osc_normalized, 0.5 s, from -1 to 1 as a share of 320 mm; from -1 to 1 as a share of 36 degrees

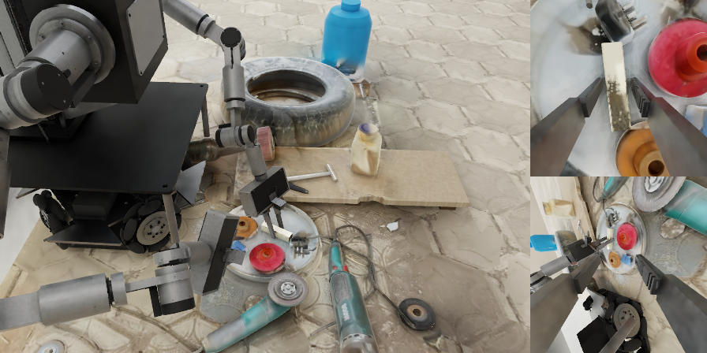R 310 -290 201, 25 67 -70, -24 -66 -71, 46. L 396 -62 25, 28 -26 -92, -55 -83 7, 35. Camera 418 -939 970, -5 76 -64, 100 7 0

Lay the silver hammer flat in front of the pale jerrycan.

[0.000, 0.000, 0.000, 0.000, 0.000, 0.000, 0.01, -0.030, 0.008, 0.101, 0.003, -0.001, 0.000, 0.23]
